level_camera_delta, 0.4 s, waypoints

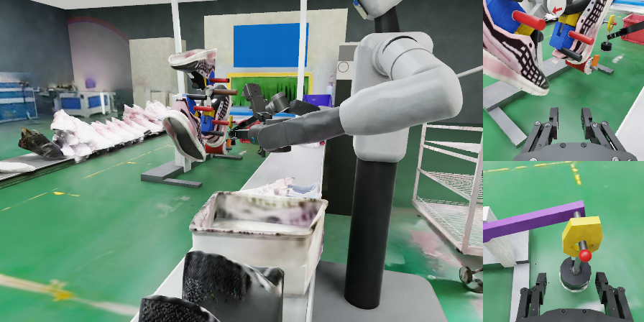R -24 235 1505, -76 53 36, 43 0 90, 57. L -15 164 983, -41 14 90, 91 0 41, 27. Camera 328, 0 25 97, 100 -1 0

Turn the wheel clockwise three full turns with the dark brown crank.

R541421459488485487495 L500500500500500500499
